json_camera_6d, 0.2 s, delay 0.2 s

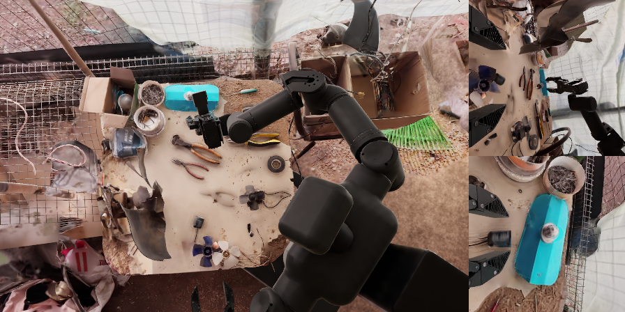R -132 -149 1391, -27 -29 92, 94 -28 19, 54. L -78 405 1170, -18 -91 37, 97 -9 23, 85. Camera 1418, 0 -17 -99
{"right": {"position": [-0.132, -0.149, 1.391], "rotation": [-0.204, -0.913, -0.352, 0.940, -0.283, 0.191], "gripper": 0.054}, "left": {"position": [-0.078, 0.405, 1.170], "rotation": [0.180, -0.402, -0.898, 0.968, -0.092, 0.235], "gripper": 0.085}}

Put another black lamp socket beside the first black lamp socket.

{"right": {"position": [-0.131, -0.146, 1.412], "rotation": [-0.203, -0.913, -0.353, 0.941, -0.282, 0.189], "gripper": 0.054}, "left": {"position": [-0.078, 0.405, 1.170], "rotation": [0.180, -0.403, -0.897, 0.967, -0.092, 0.236], "gripper": 0.086}}
